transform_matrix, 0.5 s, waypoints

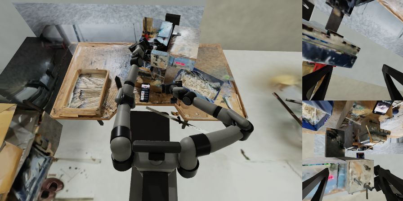R 504 -93 328, 84 19 -51, -22 98 1, 89. L 795 128 429, 96 14 -25, -24 86 -44, 90. Camera -154 13 1192, 52 2 -86, 2 -100 -1
right matrix: -0.499 -0.216 0.839 0.504 -0.103 0.976 0.190 -0.093 -0.860 0.008 -0.510 0.328; gripper: 0.089
left matrix: -0.150 -0.243 0.958 0.795 -0.484 0.863 0.143 0.128 -0.862 -0.443 -0.248 0.429; gripper: 0.090

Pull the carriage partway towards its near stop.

right matrix: -0.500 -0.216 0.839 0.504 -0.103 0.976 0.190 -0.093 -0.860 0.009 -0.510 0.329
left matrix: -0.275 -0.320 0.907 0.779 -0.461 0.872 0.167 0.139 -0.844 -0.372 -0.387 0.396
